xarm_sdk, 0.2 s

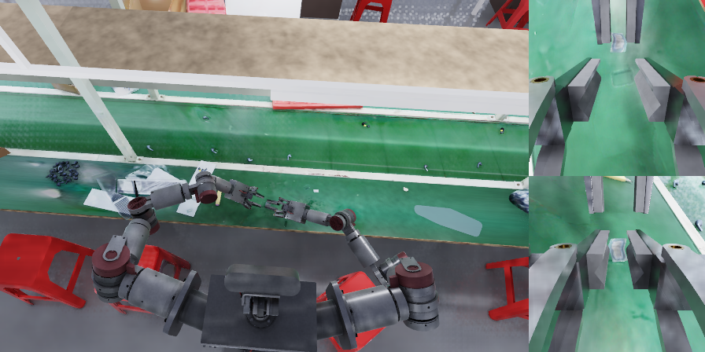R 456 0 59, 39 77 -50, 91 -25 33, 15. L 466 48 71, 14 -59 -80, -90 25 -35, 30. Camera -141 -7 1375, 49 3 -87, 7 -100 1
right.set_servo_cartesian([455.9, 0.3, 59.4, 146.5, -53.5, 102.7])
right.set_gripper_position(155)
left.set_servo_cartesian([465.6, 47.8, 70.7, -156.4, -29.5, -117.9])
left.set_gripper_position(310)

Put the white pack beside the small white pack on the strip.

right.set_servo_cartesian([457.7, 0.4, 61.0, 146.4, -53.5, 102.8])
right.set_gripper_position(93)
left.set_servo_cartesian([465.6, 44.1, 67.0, -156.8, -29.4, -117.4])
left.set_gripper_position(321)
